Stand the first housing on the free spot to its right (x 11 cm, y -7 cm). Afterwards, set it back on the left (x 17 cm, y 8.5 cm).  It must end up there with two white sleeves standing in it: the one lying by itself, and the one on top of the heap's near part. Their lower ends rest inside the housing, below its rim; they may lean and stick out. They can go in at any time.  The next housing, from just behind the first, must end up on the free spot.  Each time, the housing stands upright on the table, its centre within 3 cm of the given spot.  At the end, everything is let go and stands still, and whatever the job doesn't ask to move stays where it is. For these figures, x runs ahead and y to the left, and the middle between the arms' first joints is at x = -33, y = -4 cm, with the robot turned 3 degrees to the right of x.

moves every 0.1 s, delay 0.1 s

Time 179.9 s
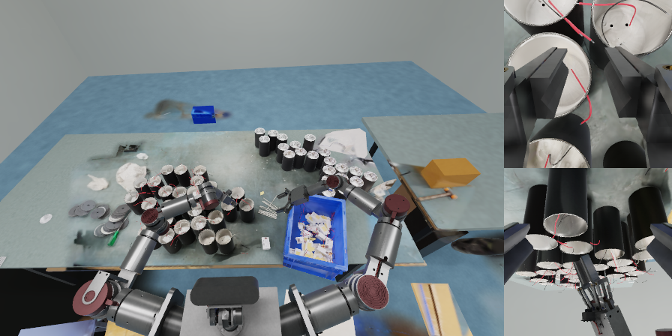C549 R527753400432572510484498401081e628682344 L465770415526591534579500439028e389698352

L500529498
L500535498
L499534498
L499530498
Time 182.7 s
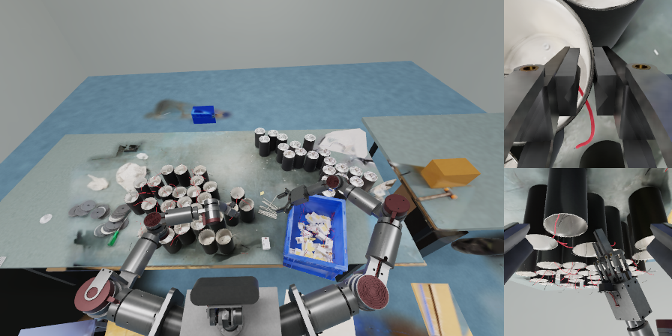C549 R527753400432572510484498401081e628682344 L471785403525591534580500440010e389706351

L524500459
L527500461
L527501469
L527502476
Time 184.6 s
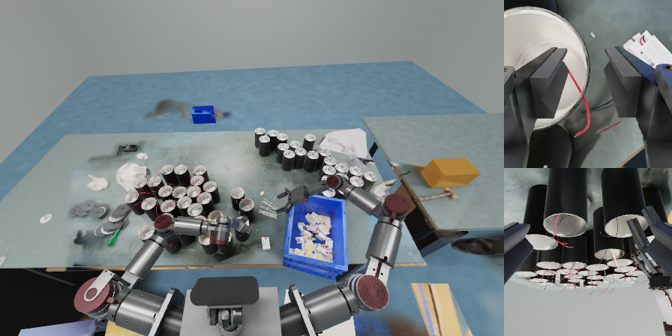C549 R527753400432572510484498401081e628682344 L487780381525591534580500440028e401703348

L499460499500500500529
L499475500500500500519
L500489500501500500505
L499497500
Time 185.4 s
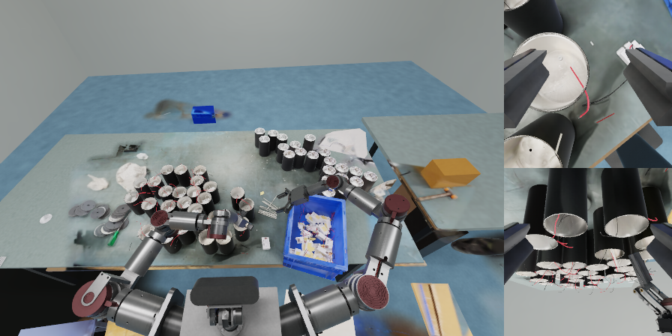C549 R527753400432572510484498401081e628682344 L486767381525591534580500440057e401695348

hold
hold
hold
hold
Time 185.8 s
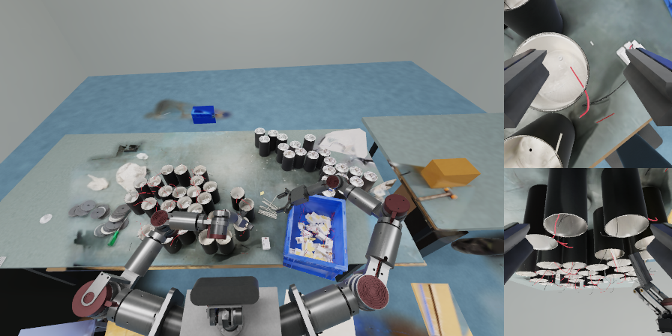C549 R527753400432572510484498401081e628682344 L486767381525591534580500439057e401695348

hold
hold
hold
hold
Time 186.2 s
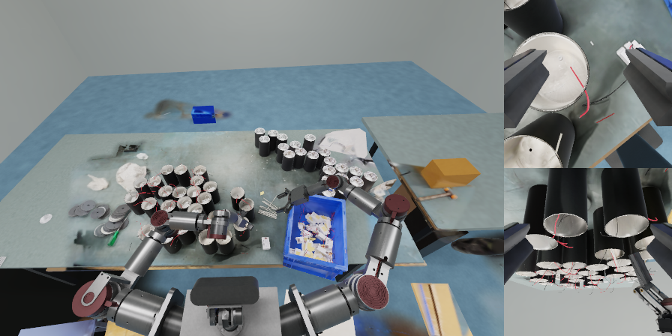C549 R527753400432572510484498401081e628682344 L486767381525591534580500439057e401695348

done
